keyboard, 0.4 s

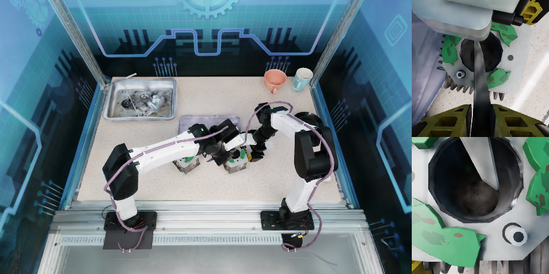R 161 893 447, -47 87 -16, -33 0 95, 72. L 64 811 392, 32 92 23, 51 4 -86, 17. Camera 960, -1 86 50, 100 1 0

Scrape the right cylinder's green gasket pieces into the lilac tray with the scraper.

R> x26 L> a3 f2 w8 x17
